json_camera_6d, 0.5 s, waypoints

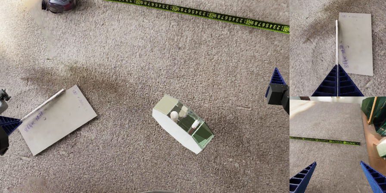R 306 -45 690, 7 -63 77, 100 7 -3, 103. L -299 61 851, 46 -16 87, 65 73 -21, 4. Camera 860, 0 -27 -96
{"right": {"position": [0.306, -0.045, 0.690], "rotation": [0.039, -0.774, -0.632, 0.997, 0.072, -0.027], "gripper": 0.103}, "left": {"position": [-0.299, 0.061, 0.851], "rotation": [0.605, -0.659, -0.447, 0.647, 0.734, -0.206], "gripper": 0.004}}

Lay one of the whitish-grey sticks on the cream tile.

{"right": {"position": [0.306, -0.045, 0.690], "rotation": [0.039, -0.774, -0.632, 0.997, 0.072, -0.027], "gripper": 0.103}, "left": {"position": [-0.289, 0.059, 0.848], "rotation": [0.648, -0.595, -0.476, 0.569, 0.793, -0.217], "gripper": 0.000}}
